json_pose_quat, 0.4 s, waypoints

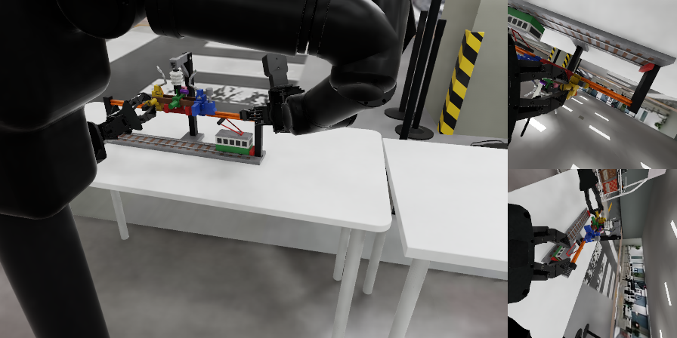R 498 -278 194, 77 55 -34, 58 -81 0, 28. L 554 64 173, 100 -6 0, 2 39 92, 16. Camera -420 -484 559, 84 19 -50, 22 -98 1
{"right": {"position": [0.498, -0.278, 0.194], "rotation": [0.175, -0.779, -0.250, -0.547], "gripper": 0.028}, "left": {"position": [0.554, 0.064, 0.173], "rotation": [0.601, 0.407, 0.578, 0.372], "gripper": 0.016}}

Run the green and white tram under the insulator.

{"right": {"rotation": [0.175, -0.779, -0.249, -0.548], "gripper": 0.030}, "left": {"rotation": [0.573, 0.447, 0.551, 0.410], "gripper": 0.009}}
